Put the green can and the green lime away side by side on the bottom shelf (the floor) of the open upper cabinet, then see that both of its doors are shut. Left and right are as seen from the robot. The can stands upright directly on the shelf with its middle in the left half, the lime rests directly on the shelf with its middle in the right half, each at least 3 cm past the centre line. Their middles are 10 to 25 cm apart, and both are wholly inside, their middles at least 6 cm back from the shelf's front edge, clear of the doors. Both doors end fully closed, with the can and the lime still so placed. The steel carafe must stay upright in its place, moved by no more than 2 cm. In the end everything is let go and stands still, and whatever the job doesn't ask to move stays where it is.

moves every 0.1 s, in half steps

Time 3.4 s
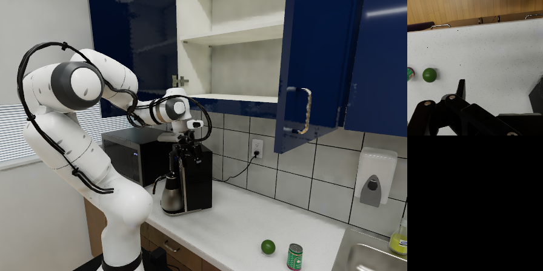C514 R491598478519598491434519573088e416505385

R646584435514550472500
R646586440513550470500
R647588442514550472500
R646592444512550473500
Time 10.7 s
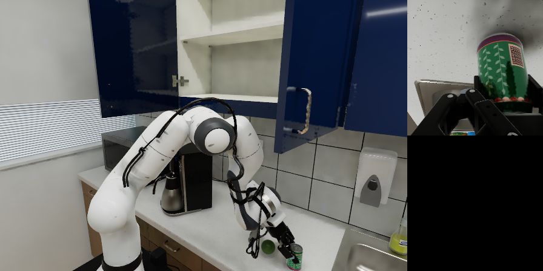C514 R593674438556578473543501590056e500534413

R487436506
R476408511
R455384523498498501490
R438372533496494502490
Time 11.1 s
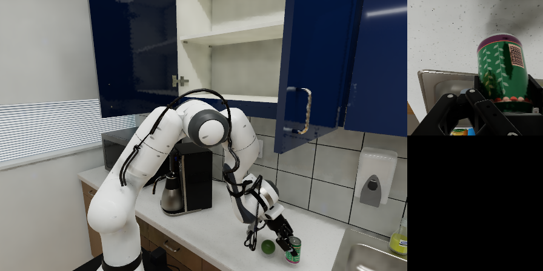C514 R590665440557578474543499590056e495528413

R422358542496490502490
R414352548495486502490
R412342553495480502490
R413334555494474501490
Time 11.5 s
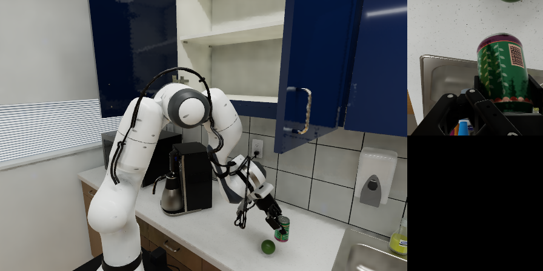C514 R580646449558579479537498593056e480515412

R417330558494470501490
R418328557493470499490
R420328556493468499490
R421328558493468499490
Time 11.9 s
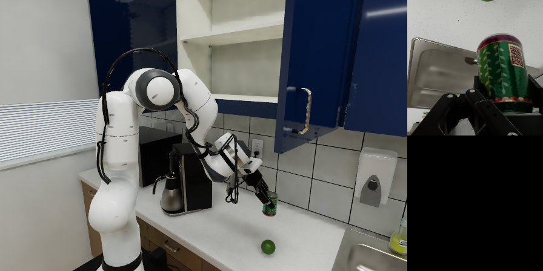C514 R570623460560579487523499597056e459505411

R421330558495466498490
R422330560495466498490
R422332560495464498490
R423334562495464498490
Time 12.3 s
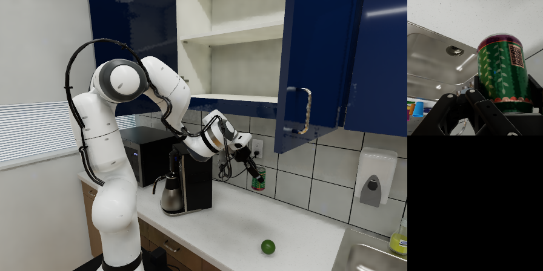C514 R559600471562579498506498600056e438502408

R424336559495464498490
R425340556493466499490
R423342557494466501490
R424342561494466501490
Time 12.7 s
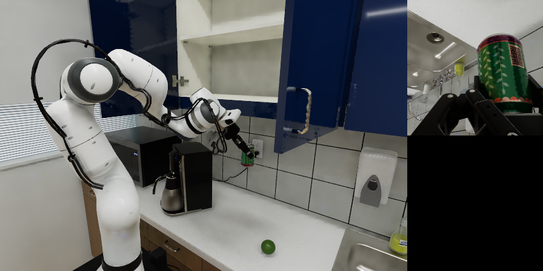C514 R549577480563577508489498599056e423502400

R427340566495464502490
R430338569493464503490
R431340571494464505490
R433342575494464505490
